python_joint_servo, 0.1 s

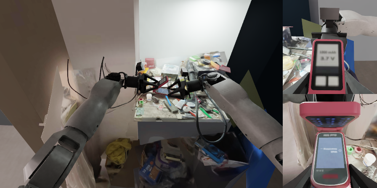R joints -52 -29 38 65 -27 -16 74, 748 -82 164, 7 94 -35, 100 -8 0, 52. L joints 55 19 -37 -55 36 8 78, 753 -7 205, -7 -99 -7, -100 7 0, 51. Torso joints -450. Base. Camera 153 60 574, 81 1 -58, 1 -100 0
right.servo_j([-0.916, -0.511, 0.662, 1.138, -0.472, -0.286, 1.286])
right.gripper.move(0.052)
left.servo_j([0.967, 0.324, -0.649, -0.957, 0.623, 0.144, 1.360])
left.gripper.move(0.051)
torso.move(-0.450)
base.move(0.000, 0.000, 0.000)

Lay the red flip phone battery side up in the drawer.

right.servo_j([-0.966, -0.525, 0.734, 1.152, -0.393, -0.344, 1.289])
right.gripper.move(0.041)
left.servo_j([0.992, 0.351, -0.713, -0.974, 0.543, 0.173, 1.349])
left.gripper.move(0.040)
